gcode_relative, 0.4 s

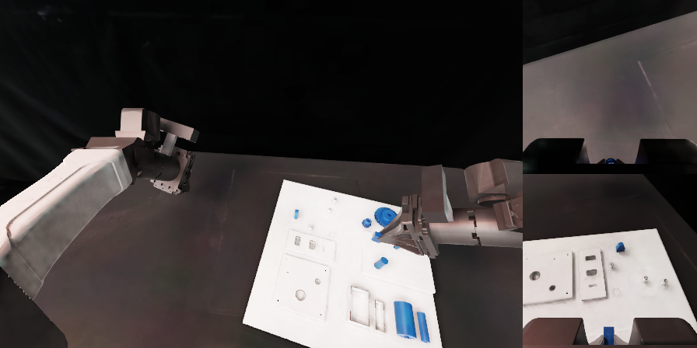R 389 -206 112, 30 69 -66, 92 -38 2, 9. L 518 255 72, 54 -21 -81, -37 -93 0, 11. Camera 192 55 550, 63 0 -78, 4 -100 2

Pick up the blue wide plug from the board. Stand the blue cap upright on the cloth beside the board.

T1 G91 G1 X-6.4 Y21.6 Z0.4 A-0.1 B-0.1 C10.9 S0.0
T2 G91 G1 X3.1 Y12.1 Z-25.9 A-0.1 B0.2 C0.4 S0.0
